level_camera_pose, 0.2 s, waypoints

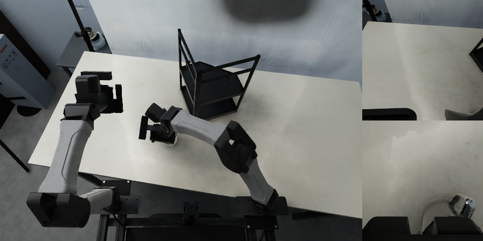R -71 890 355, -32 95 -1, 3 2 100, 4. L -280 704 437, 2 68 73, 100 0 -3, 73. Camera 952, -1 89 46, 100 2 0
R482723339468595499503502600004 L430676359502568573600500497073

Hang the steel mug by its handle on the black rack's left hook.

R482717340468595500503500600000
